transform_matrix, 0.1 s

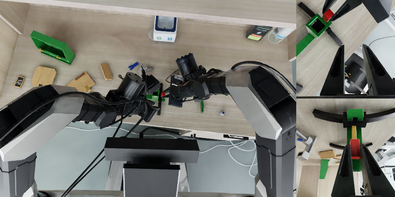R 348 -61 75, 5 50 -86, -100 9 -1, 11. L 293 -22 131, 16 -63 -76, -71 -61 35, 22. Camera 152 -2 830, 23 0 -97, 2 -100 0
right matrix: -0.075 -0.996 0.050 0.348 -0.860 0.090 0.502 -0.061 -0.504 -0.005 -0.864 0.075; gripper: 0.011
left matrix: 0.687 -0.708 0.162 0.293 -0.482 -0.611 -0.627 -0.022 0.544 0.353 -0.762 0.131; gripper: 0.022

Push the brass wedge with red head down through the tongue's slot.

right matrix: -0.068 -0.997 0.043 0.345 -0.865 0.081 0.496 -0.062 -0.498 -0.004 -0.867 0.071; gripper: 0.000
left matrix: 0.687 -0.708 0.162 0.293 -0.482 -0.611 -0.628 -0.022 0.544 0.353 -0.761 0.131; gripper: 0.023
